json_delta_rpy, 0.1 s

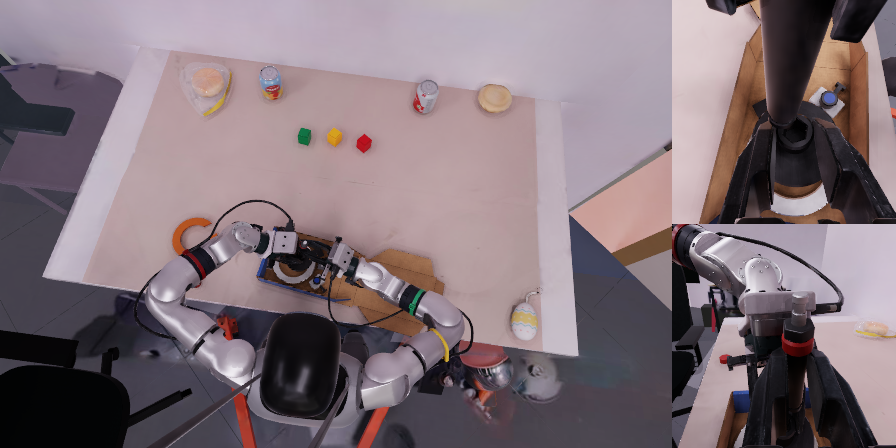R 278 52 179, 29 95 11, 95 -30 7, 13. L 278 65 97, 2 -73 -68, -100 1 -4, 26. Camera 2 -39 1057, 36 2 -93, 10 -99 2

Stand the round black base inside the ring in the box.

{"right": {"position": {"x": -0.6, "y": 0.5, "z": 1.7}, "rotation": {"roll": 0.1, "pitch": -0.1, "yaw": 0.2}, "grip": 0.00}, "left": {"position": {"x": -0.3, "y": 0.4, "z": -1.6}, "rotation": {"roll": 0.2, "pitch": 0.2, "yaw": 0.2}, "grip": 0.00}}
